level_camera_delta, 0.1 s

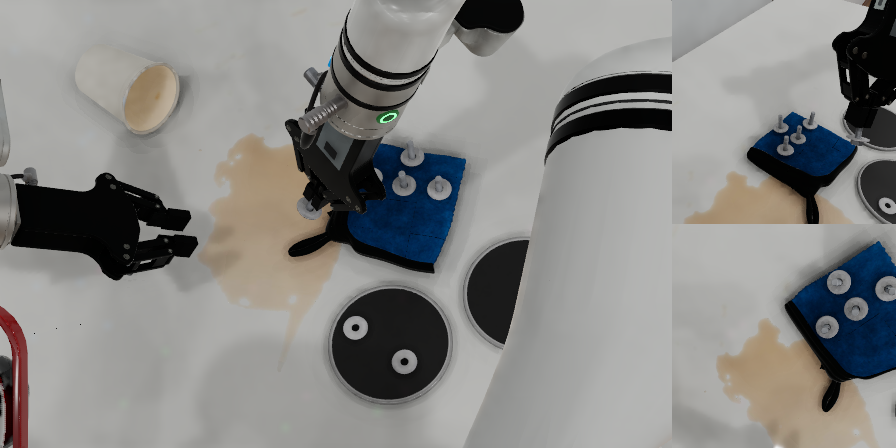R -127 742 389, -36 93 2, 60 25 -76, 3. L -249 764 374, 72 67 15, 31 -12 -94, 20. Camera 871, -14 89 43, 99 15 0

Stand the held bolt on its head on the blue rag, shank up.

R524511506504493491497 L483515502490493508499
